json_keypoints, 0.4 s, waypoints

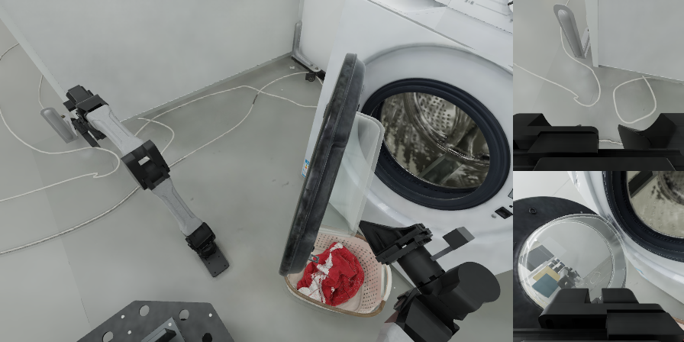R 280 -63 420, 20 98 -1, 75 -16 -65, 0. L -97 754 210, -11 59 -80, 98 19 0, 74. Camera -42 -112 963, 34 46 -82, 81 -59 0
{"right": {"points": [255.8, -180.9, 421.5, 272.6, -61.8, 426.7, 287.6, -65.0, 413.8]}, "left": {"points": [-83.7, 683.8, 306.5, -51.3, 763.3, 210.4, -143.6, 745.1, 210.3]}}

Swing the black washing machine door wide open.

{"right": {"points": [220.3, -146.9, 420.7, 246.3, -29.5, 426.6, 261.3, -33.8, 414.0]}, "left": {"points": [-83.0, 685.0, 306.3, -50.1, 764.8, 210.5, -142.4, 746.9, 210.1]}}
